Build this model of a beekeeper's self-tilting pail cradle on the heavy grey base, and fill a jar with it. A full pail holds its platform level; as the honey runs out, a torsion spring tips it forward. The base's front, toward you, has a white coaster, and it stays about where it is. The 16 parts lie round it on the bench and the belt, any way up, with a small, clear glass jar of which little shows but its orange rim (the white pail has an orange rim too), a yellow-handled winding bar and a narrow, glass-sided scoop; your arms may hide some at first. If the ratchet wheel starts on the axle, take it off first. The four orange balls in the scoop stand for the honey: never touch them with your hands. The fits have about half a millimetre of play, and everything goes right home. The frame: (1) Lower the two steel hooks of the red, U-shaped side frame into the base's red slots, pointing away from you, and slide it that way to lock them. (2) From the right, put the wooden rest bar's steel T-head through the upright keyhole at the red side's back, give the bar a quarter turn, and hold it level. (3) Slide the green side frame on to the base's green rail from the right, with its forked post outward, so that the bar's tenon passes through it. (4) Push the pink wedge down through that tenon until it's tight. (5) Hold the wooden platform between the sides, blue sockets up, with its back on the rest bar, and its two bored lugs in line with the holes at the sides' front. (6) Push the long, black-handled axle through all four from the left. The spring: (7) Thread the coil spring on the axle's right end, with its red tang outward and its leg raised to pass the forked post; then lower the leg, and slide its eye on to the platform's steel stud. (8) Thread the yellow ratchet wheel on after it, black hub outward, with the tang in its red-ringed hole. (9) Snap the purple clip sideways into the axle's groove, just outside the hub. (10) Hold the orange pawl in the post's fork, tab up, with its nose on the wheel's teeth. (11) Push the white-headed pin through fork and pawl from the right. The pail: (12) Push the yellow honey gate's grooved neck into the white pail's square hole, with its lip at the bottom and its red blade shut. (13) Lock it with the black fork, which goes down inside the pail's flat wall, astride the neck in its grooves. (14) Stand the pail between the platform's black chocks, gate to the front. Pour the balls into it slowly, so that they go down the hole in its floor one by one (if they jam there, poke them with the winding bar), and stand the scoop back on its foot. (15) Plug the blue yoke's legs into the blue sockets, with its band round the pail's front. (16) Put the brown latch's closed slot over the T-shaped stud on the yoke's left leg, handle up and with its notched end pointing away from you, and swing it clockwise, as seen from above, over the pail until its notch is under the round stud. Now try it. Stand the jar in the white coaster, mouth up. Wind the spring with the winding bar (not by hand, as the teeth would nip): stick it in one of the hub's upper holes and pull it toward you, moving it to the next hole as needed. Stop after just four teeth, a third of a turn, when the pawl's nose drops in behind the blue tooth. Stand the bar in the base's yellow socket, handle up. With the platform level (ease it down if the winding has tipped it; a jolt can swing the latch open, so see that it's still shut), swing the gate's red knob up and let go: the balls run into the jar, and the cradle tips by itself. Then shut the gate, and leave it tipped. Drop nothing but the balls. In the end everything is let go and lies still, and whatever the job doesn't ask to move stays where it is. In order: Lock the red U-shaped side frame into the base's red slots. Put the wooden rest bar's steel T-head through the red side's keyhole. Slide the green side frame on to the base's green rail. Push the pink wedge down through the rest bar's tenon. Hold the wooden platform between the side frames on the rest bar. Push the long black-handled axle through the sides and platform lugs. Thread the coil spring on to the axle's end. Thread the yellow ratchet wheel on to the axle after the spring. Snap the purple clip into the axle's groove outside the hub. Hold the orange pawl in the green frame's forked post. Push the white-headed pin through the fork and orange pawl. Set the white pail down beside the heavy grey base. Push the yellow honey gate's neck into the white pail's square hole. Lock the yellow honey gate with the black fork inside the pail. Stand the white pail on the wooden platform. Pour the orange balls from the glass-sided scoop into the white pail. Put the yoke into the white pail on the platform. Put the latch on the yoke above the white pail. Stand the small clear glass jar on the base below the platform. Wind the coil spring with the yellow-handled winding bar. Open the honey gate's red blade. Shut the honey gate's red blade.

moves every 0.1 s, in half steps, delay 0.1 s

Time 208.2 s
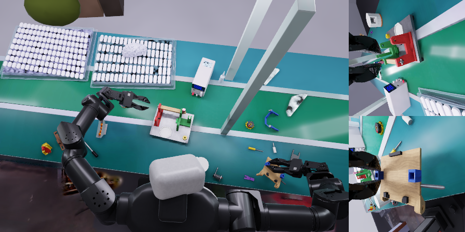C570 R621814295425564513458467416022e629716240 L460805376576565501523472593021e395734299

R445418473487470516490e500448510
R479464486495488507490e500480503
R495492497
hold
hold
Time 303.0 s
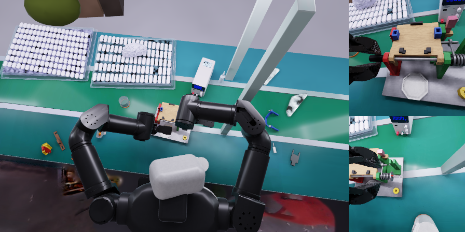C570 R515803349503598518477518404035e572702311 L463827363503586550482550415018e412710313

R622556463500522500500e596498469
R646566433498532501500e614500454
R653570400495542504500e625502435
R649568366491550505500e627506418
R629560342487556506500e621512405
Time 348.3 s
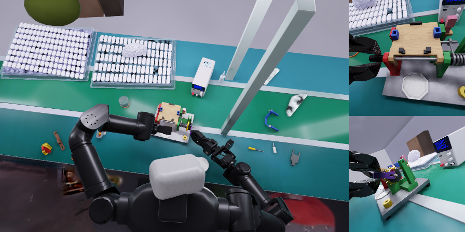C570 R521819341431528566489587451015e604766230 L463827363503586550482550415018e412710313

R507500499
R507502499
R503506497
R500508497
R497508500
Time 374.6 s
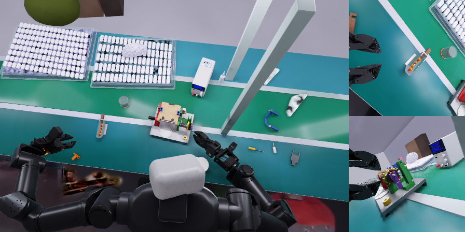C570 R526819340432526568486587452023e606764227 L348826325531587538568508427025e367728235

L452572374492486491500e521548462
L476556404494490492500e518538475
L489536442496494495500e511524486
L496514480e505510496
hold
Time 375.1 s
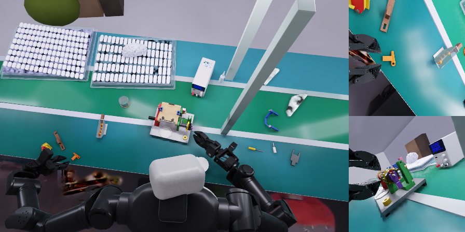C570 R526819340432526568486587452023e606764227 L339840301533587537574500433025e371738227

hold
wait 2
L504508505502498499505
L506520508503498497505
L509528508
L508526507503498497500
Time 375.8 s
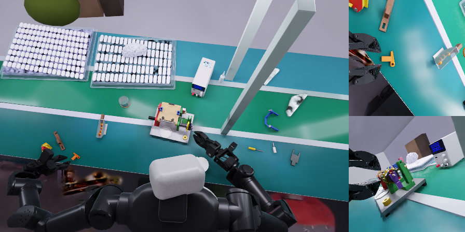C570 R526819340432526568486587452023e606764227 L340842302534586538575500434029e372740228

L509524508
L509528508
L510526510
L508520509
L508516507
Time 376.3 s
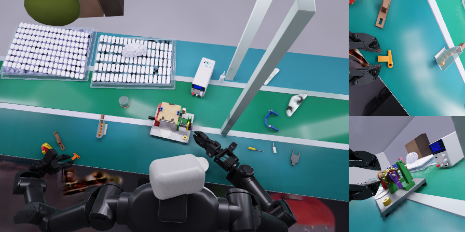C570 R526819340432526568486587452023e606764227 L342848304534585540575500434029e374745232

L507514505
L504510502500500500471
L500506500500500500471
L500502500500500500478
L500502497499500498486
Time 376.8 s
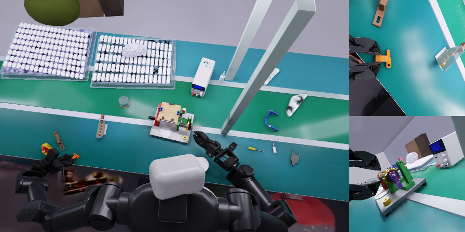C570 R526819340432526568486587452023e606764227 L343850305534585540575501434015e374747233

L500502497499500498485
L502502499500500500485
L502490499
L502478499
L498468501
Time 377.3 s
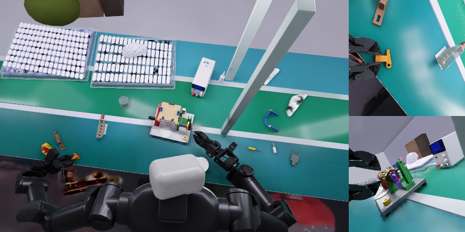C570 R526819340432526568486587452023e606764227 L343848305535585539575500434016e374745232

L498468501
L498468501
L498468501
L497472503
L498484501
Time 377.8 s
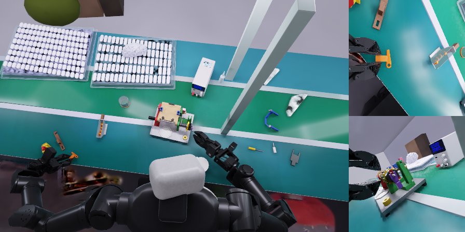C570 R526819340432526568486587452023e606764227 L343841305535585539575500434016e372740228

L498494501
hold
hold
L502498509501502502490e500500500
L508498532506508508490e501504507
L517496566513516513490e501510517
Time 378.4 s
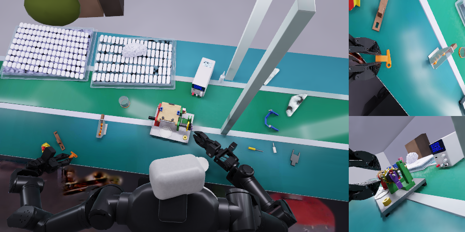C570 R526819340432526568486587452023e606764227 L343840306534585540574502433016e372739228

L535488600522526518490e501516530
L545476628529534523490e503520539
L560460650536540525490e503520549
L572440668541544529490e504518556
L587422674545548530490e503514562
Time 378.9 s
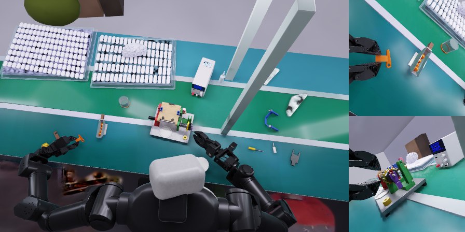C570 R526819340432526568486587452023e606764227 L354834339529580552546536419016e372743238

L601404673548550531490e504510566
L608390662548552531490e504502566
L615380646550552529490e504496566
L613376624550550529490e503490562
L610384598543548527490e504486556
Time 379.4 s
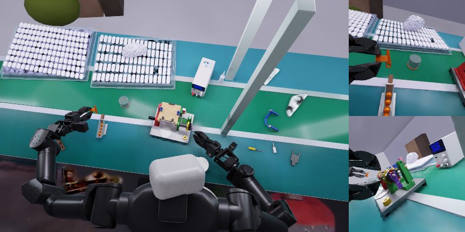C570 R526819340432526568486587452023e606764227 L380807377536563569495575434016e373744254

L601392578537542527490e503482552
L586406559532536523490e501482543
L571424537525532518490e502482534
L550446524518524513490e501486527
L528468516512514508490e501492514
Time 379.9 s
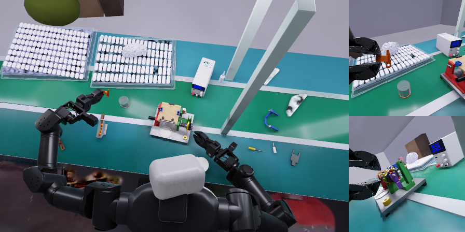C570 R526819340432526568486587452023e606764227 L399787389547553571465584460016e374741263

L512488506505504503490e501496504
hold
hold
L500496503
L500496503
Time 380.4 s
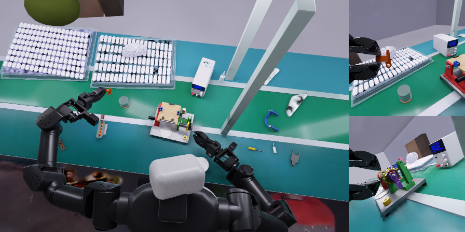C570 R526819340432526568486587452023e606764227 L401785390548552571461585464016e374740264

hold
hold
L503504503e503502503
L509514511e506506508
L521532519504500502490e511514514
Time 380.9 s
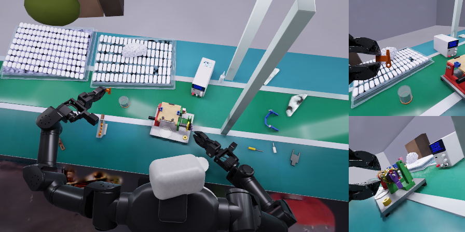C570 R526819340432526568486587452023e606764227 L401785391548552571461585464016e374740265

L535548528508502504490e519522521
L553560534511504507490e525528528
L572562542515508509490e532530536
L593558545519514511490e536528545
L616552548523520512490e544526552
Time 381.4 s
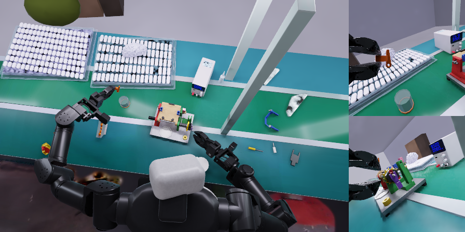C570 R526819340432526568486587452023e606764227 L412797400547546575455586476016e380745272

L639540545528526516490e549524558
L664526537534534519490e553520560
L687510524540544521490e559514563
L704496507546552522490e563506565
L715486483547560523490e566498565
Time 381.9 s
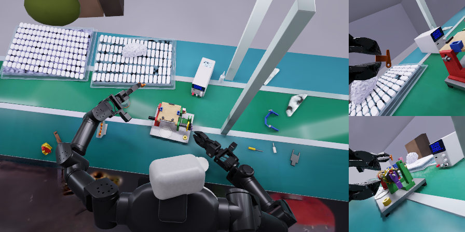C570 R526819340432526568486587452023e606764227 L450802410562531572440578518016e393750286

L718482455549568525490e564490564
L710480428550574524490e565482561
L692490404547578526490e564476557
L666504387544578529490e560472552
L631514379541578529490e556468547
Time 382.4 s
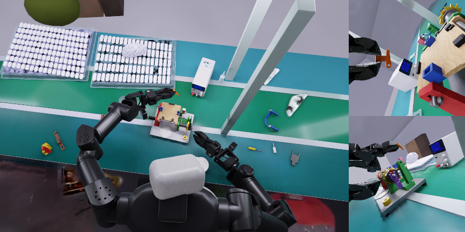C570 R526819340432526568486587452023e606764227 L501798393592524532460543581015e408747301

L596526376537574529490e553468540
L562536386531568529490e545468533
L536536401524560527490e540472527
L515536423519548523490e533476522
L503526446514536517490e523480515
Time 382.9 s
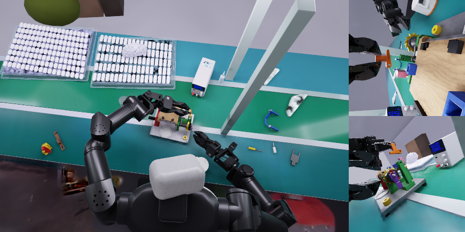C570 R526819340432526568486587452023e606764227 L520804365589543485510514599015e419740309

L496518470509522511490e515488509
L498508488504508505490e505496503
L500504497
hold
hold
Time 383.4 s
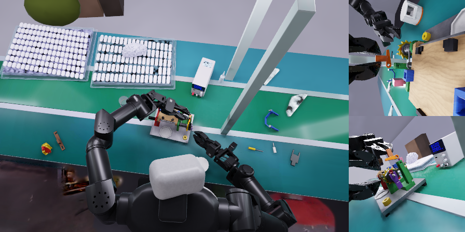C570 R526819340432526568486587452023e607763228 L519807359584549476522510597015e422737311

hold
R496498495502494496500e507496505
R492490478506474482500e528476521
R495488453511448463500e554448544
R523496430512432444500e571418559
R569514413509424428500e576392562
R624526405507424417500e569376557
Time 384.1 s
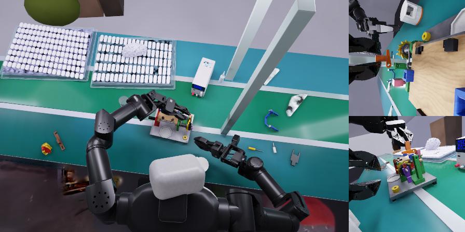C570 R528820326421547540531586460023e617751236 L520807359583550476522510597015e422737311

R674526416505432414500e556368544
R695514432500444418500e540378530
R680498455499460432500e524400517
R618488477499476457500e513436507
R548492489500490484500e504474502
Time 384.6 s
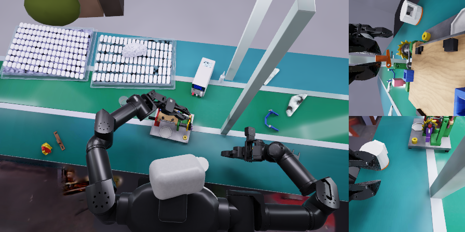C570 R569824308457590507590543492023e628724244 L520807359583550476522510597015e422738311

R507498497
R497502497
hold
hold
R508504504500500497500e498504501
R534518514502498490500e498510504
